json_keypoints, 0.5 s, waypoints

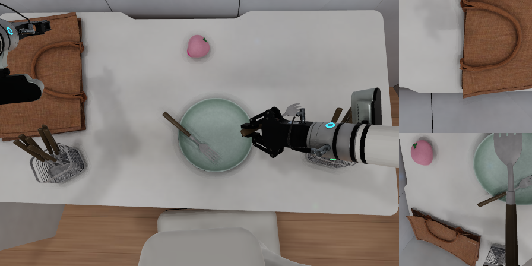R 274 -66 291, 21 76 -62, -88 -13 -46, 12. L 506 389 303, 58 20 -79, -11 98 17, 61. Camera 158 -9 889, 18 6 -98, -1 -100 -6
{"right": {"points": [248.5, -157.0, 364.9, 288.2, -64.2, 298.1, 259.8, -68.3, 283.3]}, "left": {"points": [435.8, 364.3, 397.7, 501.0, 428.1, 309.9, 510.2, 349.1, 296.4]}}

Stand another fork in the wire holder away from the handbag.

{"right": {"points": [252.5, -243.4, 408.7, 328.2, -158.5, 367.7, 303.3, -146.0, 358.2]}, "left": {"points": [435.8, 364.3, 397.6, 500.9, 428.8, 309.9, 510.3, 348.5, 296.2]}}
